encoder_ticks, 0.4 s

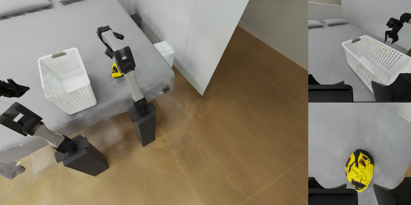R joints 1 117 119 -80 21 58, 412 -265 160, 20 -36 -91, -86 -51 2, 73. L joints 33 91 97 -72 67 60, 339 304 283, 63 -68 -36, -71 -70 7, 74. Camera -477 -45 962, 44 -28 -85, -53 -85 1
2064,3384,3396,1142,2287,2712,73,2422,3085,3147,1228,2807,2734,74

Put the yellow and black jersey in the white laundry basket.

2063,3388,3396,1142,2292,2721,74,2422,3081,3161,1246,2809,2737,74
